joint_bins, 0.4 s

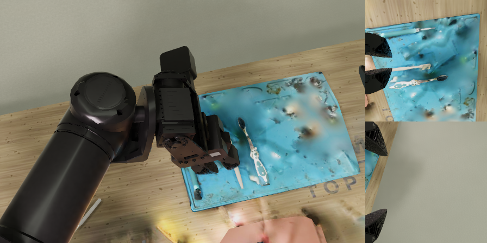R joints -4 -7 -30 -148 10 69 56, 483 -343 260, 94 24 -24, 25 -97 1, 92. L joints -71 6 -66 -53 135 60 58, 486 -108 51, 5 -38 -92, -28 -89 35, 18. Camera 162 94 761, 52 -20 -83, -37 -93 0

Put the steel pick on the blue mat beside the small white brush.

128 128 128 128 128 128 128 255 106 126 114 156 113 175 108 53
